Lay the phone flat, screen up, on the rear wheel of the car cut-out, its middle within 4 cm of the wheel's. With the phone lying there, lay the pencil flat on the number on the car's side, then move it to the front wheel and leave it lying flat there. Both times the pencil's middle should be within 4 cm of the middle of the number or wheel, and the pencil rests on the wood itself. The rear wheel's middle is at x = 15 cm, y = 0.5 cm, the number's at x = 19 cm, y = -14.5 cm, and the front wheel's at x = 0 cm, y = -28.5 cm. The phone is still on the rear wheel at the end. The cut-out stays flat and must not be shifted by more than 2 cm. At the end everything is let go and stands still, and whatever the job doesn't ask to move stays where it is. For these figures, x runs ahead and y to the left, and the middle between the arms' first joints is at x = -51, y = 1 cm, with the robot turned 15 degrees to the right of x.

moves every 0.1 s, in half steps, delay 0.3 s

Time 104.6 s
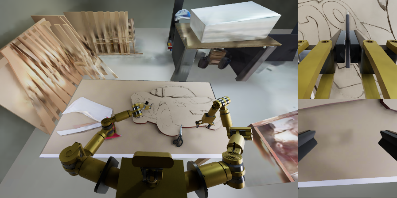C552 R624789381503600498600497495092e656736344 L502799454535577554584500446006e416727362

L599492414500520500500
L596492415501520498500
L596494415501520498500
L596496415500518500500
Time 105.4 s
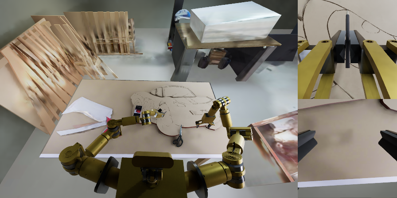C552 R624789381503600498600497495092e656736344 L540793421548576543567499426006e430725356

L500516500e499496502
L500506500e499490504
L496498505
hold
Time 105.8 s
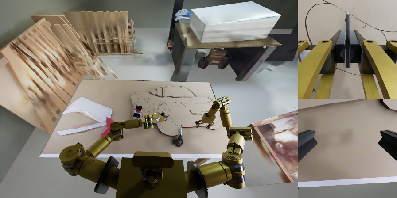C552 R624789381503600498600497495092e656736344 L543802418548577542566499425006e433727353

hold
hold
hold
L500506500
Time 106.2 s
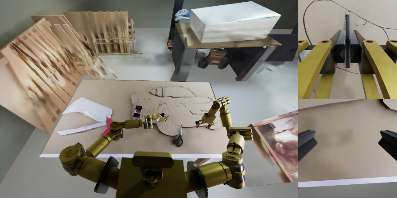C552 R624789381503600498600497495092e656736344 L543802418548577542566500425006e433727354

L500512500
L500512500
L500510500
L500506500
L498504499
L498502499500500500540e498488506
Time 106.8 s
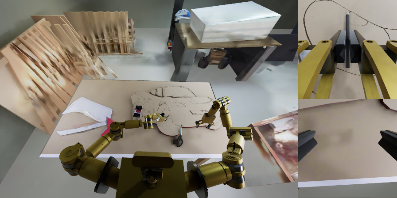C552 R624789381503600498600497495092e656736344 L543803419548577542566500425006e433727353

L500502500500500500540e497486508
L498494503502500501531
L499490502502500501512
L495468494500500500505
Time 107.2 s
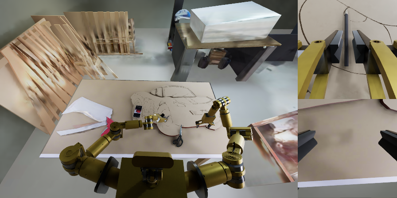C552 R624789381503600498600497495092e656736344 L543804418548577542566500425036e433727354

L490446490
L474424481500500500526
L460414467500500500525
L453424462501502498534
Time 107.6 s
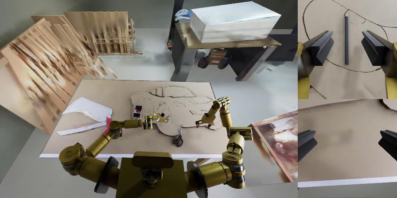C552 R624789381503600498600497495092e656736344 L541798417548577542566500425049e430724356

L450440463501502498520
L468472479500500500512e467480518
L489494494e490484507
L497504498
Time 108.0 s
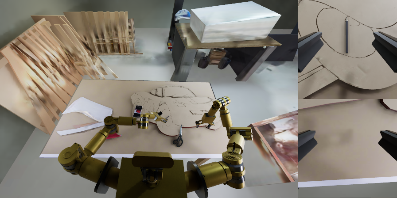C552 R624789381503600498600497495092e656736344 L533783409548577542566500425088e422719362

L498504496
L498506496
L498504499
hold
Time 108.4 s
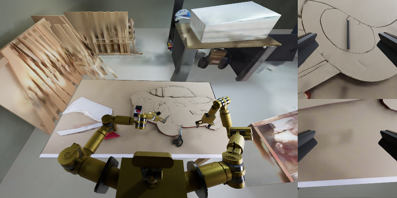C552 R624789381503600498600497495092e656736344 L531781409548576543566500425090e418717364

hold
hold
hold
hold
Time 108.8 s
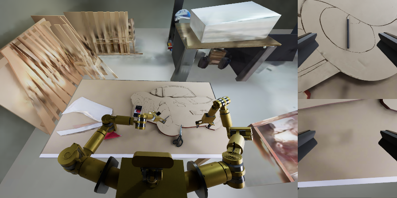C552 R624789381503600498600497495092e656736344 L531781408548577543566500425090e418717364

hold
hold
hold
hold
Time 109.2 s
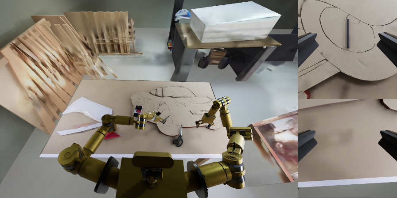C552 R624789381503600498600497495092e656736344 L531782408548577542566500425090e418717364

hold
hold
hold
hold
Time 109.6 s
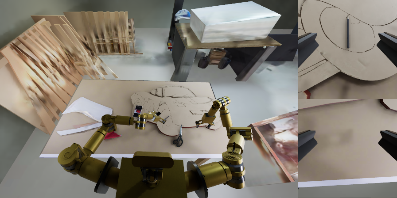C552 R624789381503600498600497495092e656736344 L531782408548577542566500425090e418717364

hold
hold
hold
hold
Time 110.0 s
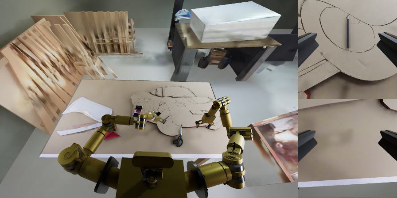C552 R624789381503600498600497495092e656736344 L531782408548577542566500425090e418717364

done
